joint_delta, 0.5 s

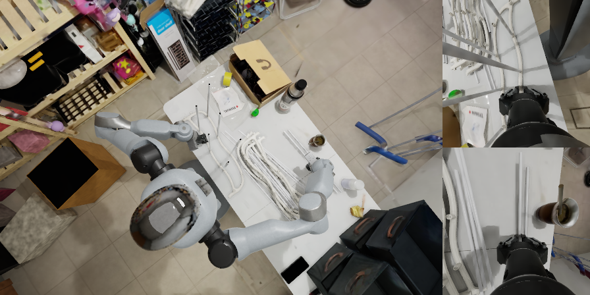R joints -151 -72 50 58 62 -6 -26, 645 -298 24, 28 0 -96, 96 -1 28, 9. L joints 106 -34 -20 -130 42 20 53, 229 210 16, 26 -25 -93, -91 26 -33, 14. Camera 166 -11 1401, 8 10 -99, 77 -64 0

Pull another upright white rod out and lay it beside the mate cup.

R479503519476481501492512 L503500503504500501502486
